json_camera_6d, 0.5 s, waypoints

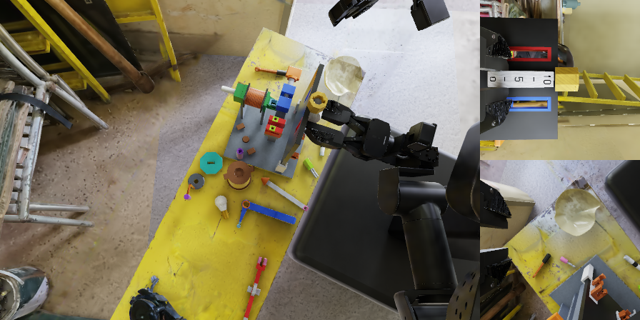R 228 -317 751, -25 14 96, -86 43 -29, 25. L 155 -88 721, -94 -34 -9, 32 -93 18, 20. Camera 913, 0 -20 -98
{"right": {"position": [0.228, -0.317, 0.751], "rotation": [0.450, 0.893, -0.014, -0.857, 0.428, -0.286], "gripper": 0.025}, "left": {"position": [0.155, -0.088, 0.721], "rotation": [0.147, -0.140, -0.979, 0.316, -0.931, 0.181], "gripper": 0.020}}

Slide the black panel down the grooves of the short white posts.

{"right": {"position": [0.228, -0.317, 0.751], "rotation": [0.450, 0.893, -0.013, -0.858, 0.428, -0.285], "gripper": 0.026}, "left": {"position": [0.153, -0.082, 0.752], "rotation": [0.147, -0.141, -0.979, 0.315, -0.932, 0.182], "gripper": 0.001}}
